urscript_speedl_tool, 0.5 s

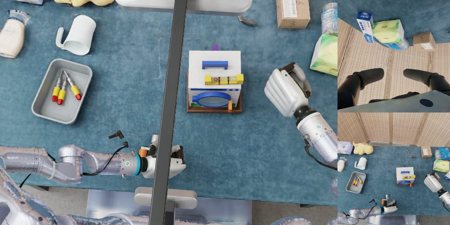R 321 970 395, 58 56 60, -78 16 61, 30, tips 2 100 114, -10 127 139, -17 88 82, -34 80 76, -54 84 76. L -2 1152 269, 10 62 78, 83 38 -40, 39, tips -9 97 125, 7 129 148, 12 80 78, 30 77 73, 48 81 67. Camera 1221, 0 95 30, 100 0 0

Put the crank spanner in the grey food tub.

speedl(in_tool([0.000, 0.000, 0.000, 0.00, 0.00, 0.00]), a=5) # right
rq_move(180) # right
set_thumb([0.000, 0.000, 0.000]) # right
set_index([0.000, 0.000, 0.000]) # right
set_middle([0.000, 0.000, 0.000]) # right
set_ring([0.000, 0.000, 0.000]) # right
set_little([0.000, 0.000, 0.000]) # right
speedl(in_tool([-0.087, -0.051, -0.018, -0.14, -0.14, -0.52]), a=5) # left
rq_move(131) # left
set_thumb([0.000, 0.000, 0.000]) # left
set_index([0.000, 0.000, 0.000]) # left
set_middle([0.000, 0.000, 0.000]) # left
set_ring([0.000, 0.000, 0.000]) # left
set_little([0.000, 0.000, 0.000]) # left
